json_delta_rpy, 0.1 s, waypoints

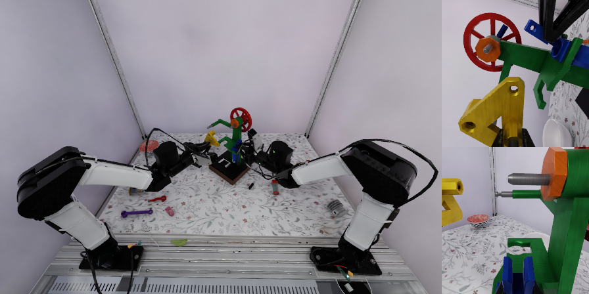R 369 -61 223, 68 73 1, 73 -68 1, 18. L 342 74 250, 74 -67 0, -18 -20 -96, 14. Camera -176 4 666, 77 2 -64, 1 -100 -2

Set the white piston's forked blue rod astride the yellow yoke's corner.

{"right": {"position": {"x": -0.1, "y": 1.2, "z": 2.2}, "rotation": {"roll": 0.5, "pitch": 0.0, "yaw": 0.7}, "grip": 0.15}, "left": {"position": {"x": 2.0, "y": -21.5, "z": 4.6}, "rotation": {"roll": -0.4, "pitch": 0.5, "yaw": 0.1}, "grip": 0.00}}
